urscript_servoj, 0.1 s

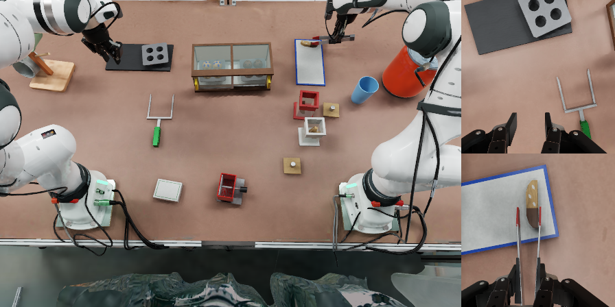R joints -4 40 9 -93 -4 132 -72, 688 -474 77, 0 5 -100, 98 -21 -1, 32. L joints 34 -22 -49 -141 -19 123 14, 427 416 241, 0 0 -100, -25 -97 0, 41. Camera -234 -27 1034, 36 1 -93, 1 -100 -1
servoj([-0.0775, 0.6903, 0.1639, -1.6272, -0.0691, 2.2995, -1.2521]) # right
rq_move(163) # right
servoj([0.6017, -0.3822, -0.8527, -2.4563, -0.3327, 2.1504, 0.2468]) # left
rq_move(138) # left

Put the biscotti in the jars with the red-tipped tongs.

servoj([-0.0761, 0.7194, 0.1602, -1.6115, -0.0746, 2.3125, -1.2510]) # right
rq_move(164) # right
rq_move(140) # left
